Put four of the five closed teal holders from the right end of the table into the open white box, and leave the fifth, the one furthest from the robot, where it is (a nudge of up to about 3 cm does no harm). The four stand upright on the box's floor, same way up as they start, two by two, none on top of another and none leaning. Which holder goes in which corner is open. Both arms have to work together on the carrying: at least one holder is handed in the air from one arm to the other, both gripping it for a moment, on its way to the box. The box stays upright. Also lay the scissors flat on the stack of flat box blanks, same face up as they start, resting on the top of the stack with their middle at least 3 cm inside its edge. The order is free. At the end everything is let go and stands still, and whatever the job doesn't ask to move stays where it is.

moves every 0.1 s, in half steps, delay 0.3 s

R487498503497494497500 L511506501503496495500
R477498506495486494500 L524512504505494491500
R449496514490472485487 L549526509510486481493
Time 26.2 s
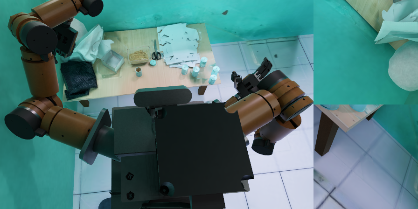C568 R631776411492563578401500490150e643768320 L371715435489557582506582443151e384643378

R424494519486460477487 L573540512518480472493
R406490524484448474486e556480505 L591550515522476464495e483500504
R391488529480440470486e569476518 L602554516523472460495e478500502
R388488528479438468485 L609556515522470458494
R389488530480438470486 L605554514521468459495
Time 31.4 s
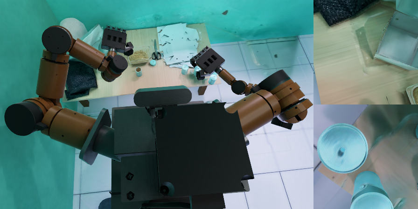C568 R562791430491599508507509401027e671755351 L444761450495600507446491584072e396674393

R491420495
R466446494498494501500
R442474493500492503500
R415488492501490502500
R393498490500488500500
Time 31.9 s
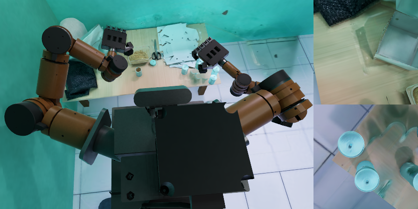C568 R561772430491599508508509401026e670755355 L444761450495600507446491584072e396674393

R382508489500486500500
R379518489500486500500
R383532491501488502500
R384540490501488502500
R387548490500488500500e413510515
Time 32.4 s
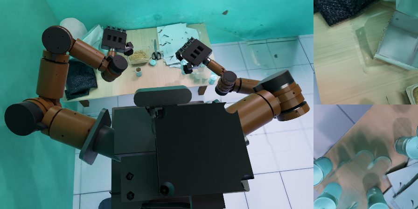C568 R535771428490599507518508402026e653759368 L444761450495600507446491584072e396674393

R387550490500488500500e413504515
R404544494502488499500
R415538495502490499500
R443524498
R465514498500496500500
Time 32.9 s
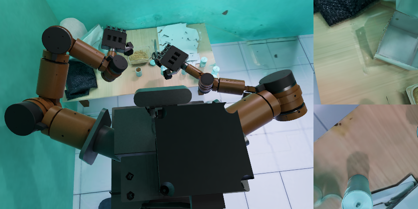C568 R504783425489599505529509405026e630762372 L444761450495600507446491584072e396674393

R485506497
hold
hold
hold
hold
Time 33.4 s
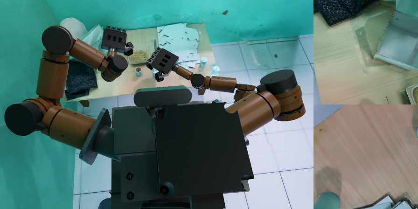C568 R493788424488599505533509406026e620760374 L444761450495600507446491584072e396674393

R500510500
R500520500
R501520502
R501516502
R500510503502500499525
R498502501502500499525
R500500500500500500507
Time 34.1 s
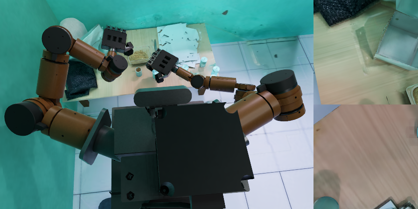C568 R493792424488599505533508406026e620760375 L444761450495600507446491584072e396674393

hold
hold
hold
R501500494500500500514
R502500490500500500514
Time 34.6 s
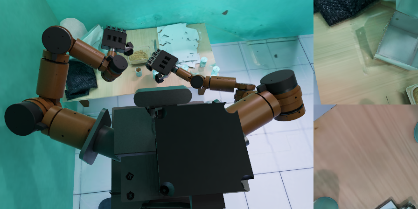C568 R493793425489599505533509406051e620760375 L444761450495600507446491584072e396674393

R501500494
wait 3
R500486500
R500472500
R503452497502498499500 L512500495500506500500e524482488
R506434495506496498500 L524502491500510500500e531478484
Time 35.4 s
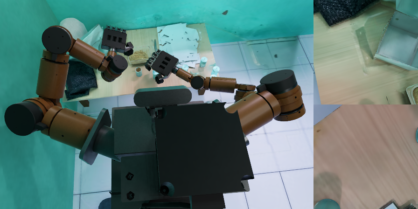C568 R494792424489599505534509406065e620760374 L444761450495600507446491584072e397673393

R518460487522484489500 L547506481501520502500
R533488483539472478500 L571512469500530500500
R550504485550466469500 L590514461500540500500
R557512481557462465500 L603516455500546500500
R559514480561460464500 L606518453500546500500e526506491
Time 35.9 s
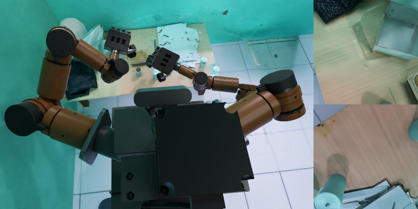C568 R497781422495598518543519412065e624760375 L452762447496600508457491590072e401671390

R557512481561460464500 L608518454500546500500e523510494
R557512481560462466500 L606518456501544502500
R559512480560460466500e551424561 L606518456500544500500
R557514481559460464500e543420561 L593516461500540500500
R561516486559462464500 L578514469500534500500e493530511
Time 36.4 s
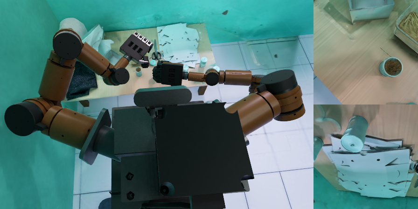C568 R511784416508572569580537452065e640752384 L481766434500600509499491600072e406673389

R560522500539494472500 L553510476500522500500e487528513
R558534514520528481500 L529504488500512500500
R561538530508540485500e485618354 L513502494500506500500
R554530530504536489500e480574392
R516510507502514499500
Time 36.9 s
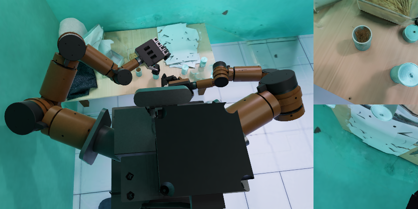C568 R524787411501531595597524491065e650747385 L501769426503600508529491595072e407679390

hold
hold
hold
hold
R509498508 L497510500
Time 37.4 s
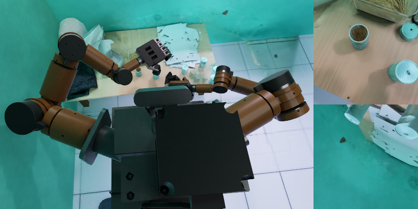C568 R532792415521526594595519474065e648762366 L502769426503600508530491595072e407680391

R518498516 L492518499
R535496533 L477538498
R550496547 L469556497
R543506548 L469566497e472562516
R529516541499500498500 L469566497e469566516
R518524537 L480556498
R512530537e507470533 L492548499
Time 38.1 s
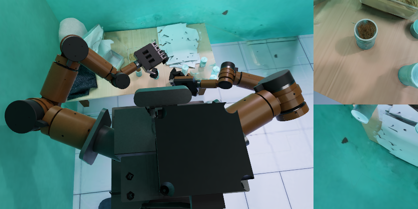C568 R540791422520527594595520474065e655756372 L497779425503600509530491595072e405687392

R509524529e503474529 L497536500
R508520522 L499526498
R500510513500500500483 L500514503500500500478e488518502
R495502507502500499483 L502504509500500500478e487512503
R494498502500500500482 L502498509500500500483
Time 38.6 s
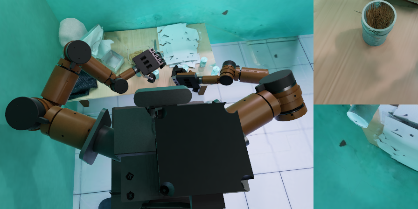C568 R543797431520527594595519474065e659747381 L494791425503600508530491595072e402699394

R494500499498500501483 L501498504500500500482
hold
hold
hold
hold
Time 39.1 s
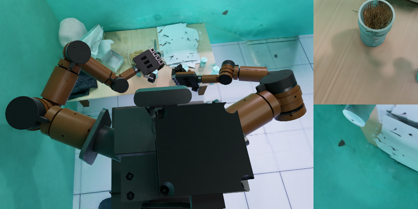C568 R542798433520527594595520474031e658745383 L495792426503600508530491595031e401701394

hold
Re498510491 L498488501500500500495
Re499510490 L500476500500500500495
L494454505500496500500
L488436510500494500500
L463438528500482500500
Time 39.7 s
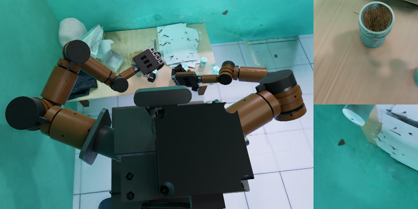C568 R542798433520527594595520474032e658746383 L494791426503600508530491595028e400699394

L439448543500468500500
L426452552502462499500
L415450558502458499500
L409456560500454500500e499454493
L408464564500452500500e508458491
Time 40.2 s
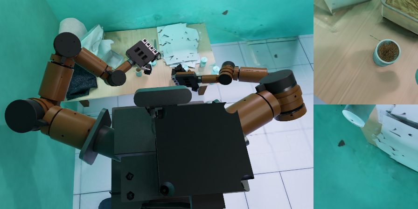C568 R542798433520527594595520474032e658746382 L484776434501600509511491599027e397687395

L408472564500454500500
L405480564500452500500
L403492565500450500500
L405502564500452500500e510504497
L417508556500458500500e515506496
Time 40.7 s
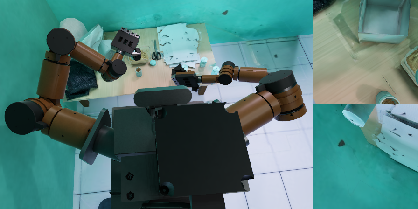C568 R542798433520527594595520474032e658746382 L458767451497600508467491594027e396679394

L429508549500464500500
L452508533500476500500
L471504519500486500500
L486502509500494500500
hold
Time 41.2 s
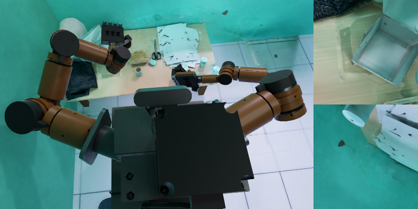C568 R542798433520527594595520474032e658746382 L436767466494600506433491574027e397681394

hold
hold
Re497512490 L494502487
Re497512490 L491506474
L482512447497500500500
L471516422
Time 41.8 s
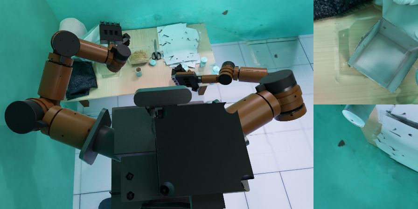C568 R542798433520527594595519474032e658746382 L433768467494600506430491571027e396682394

L470516421497500500500
L471518428494500499500e516486494
L483530454e525502492
L493538482
L496550493
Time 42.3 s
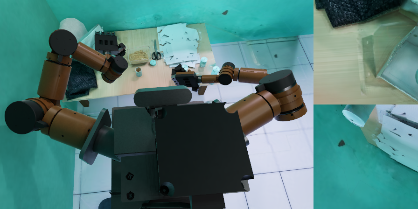C568 R542798433520527594595520474032e658747381 L426772450495600504430494571027e396682394

L497556497
L499552496
L501546494
L502534493
L502524493
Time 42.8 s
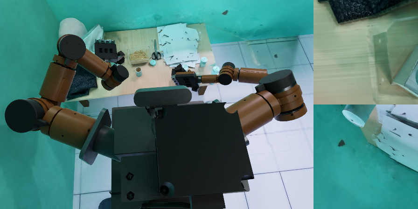C568 R542798433520527594595520474032e658747381 L424784446495600503430494571027e400689394

L502512496500500500525
L500504497500500500525
L500500500500500500507
hold
hold
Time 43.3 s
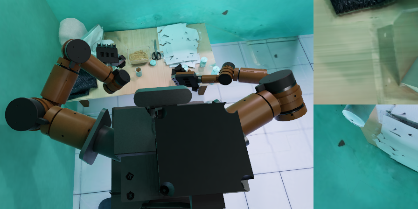C568 R542798433520527594595520474032e658747381 L425790445495600503430494571048e402695394

hold
L500500500500500500506
L500500500500500500506
hold
hold
hold
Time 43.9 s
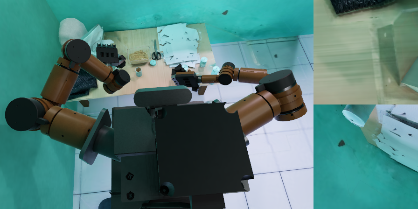C568 R542798433520527594595520474032e658748381 L425790445495600503430494571057e402695394

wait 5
R500488500500500500494e497514487 L500486500
R500476500500500500494e497516484 L500472500
R493458501 L501448502500500500505
R488444502 L500430500500500500505
R461456504502498499500 L521436503497504500500
R437472503502496499500 L541448505496506501500
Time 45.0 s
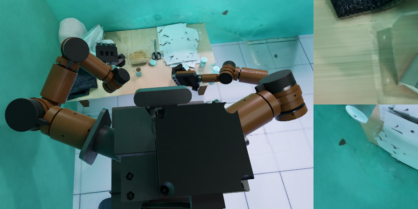C568 R542795432520528594595519474026e657750379 L425786445495600503430494571059e402691394

R409476500501494502500 L572454508490510501500
R390480503501492502500 L601458509483514501500
R385480502501492502500e402486542 L613454510483514501500e529446476
R385480500500492500500e401476541 L618454511482516500500e535454473
R383478501500490500500 L623454510481516503500
